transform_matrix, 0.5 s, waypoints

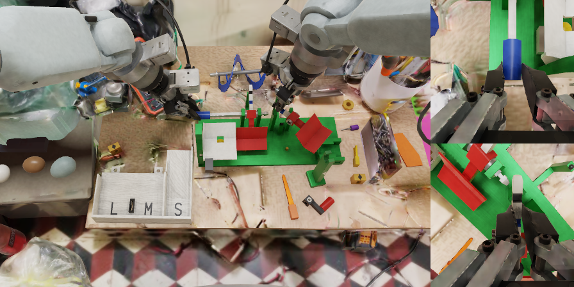R 552 -92 115, 5 13 -99, 76 -65 -5, 8. L 552 94 82, 2 -49 -87, -100 -3 0, 18. Camera 103 46 844, 44 1 -90, 1 -100 -1
right matrix: 0.650 0.758 0.048 0.552 0.748 -0.650 0.132 -0.092 0.132 -0.050 -0.990 0.115; gripper: 0.008
left matrix: 0.028 -0.999 0.017 0.552 -0.869 -0.033 -0.494 0.094 0.494 -0.001 -0.869 0.082; gripper: 0.018

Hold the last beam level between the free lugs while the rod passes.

right matrix: 0.890 0.452 0.062 0.575 0.439 -0.885 0.155 -0.100 0.125 -0.111 -0.986 0.112; gripper: 0.000
left matrix: 0.025 -0.999 0.019 0.552 -0.865 -0.031 -0.500 0.095 0.500 -0.004 -0.866 0.082; gripper: 0.014
